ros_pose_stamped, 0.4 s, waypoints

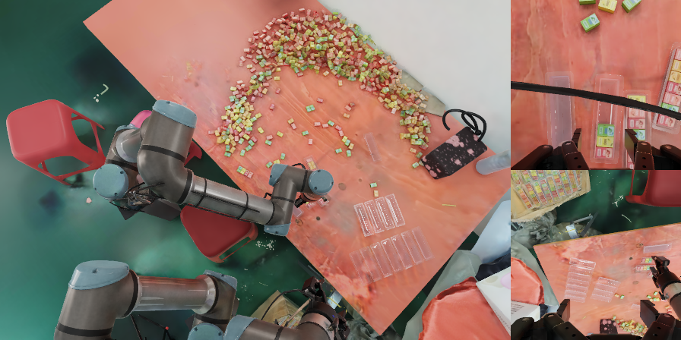R 377 -368 421, 47 0 -88, 1 100 1, 88. L 557 -107 41, 0 0 -100, 100 7 0, 57. Camera 284 -157 1329, 13 19 -97, 83 -56 0
right_pose: {position: {x: 0.3765, y: -0.3680, z: 0.4210}, orientation: {x: 0.005, y: 0.970, z: 0.001, w: 0.242}}
right_gripper: {position: 0.0876}
left_pose: {position: {x: 0.5571, y: -0.1070, z: 0.0410}, orientation: {x: -0.683, y: -0.731, z: 0.002, w: 0.002}}
left_gripper: {position: 0.0570}

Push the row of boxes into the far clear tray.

left_pose: {position: {x: 0.4972, y: -0.0070, z: 0.0473}, orientation: {x: -0.399, y: -0.917, z: 0.001, w: 0.002}}
left_gripper: {position: 0.0766}
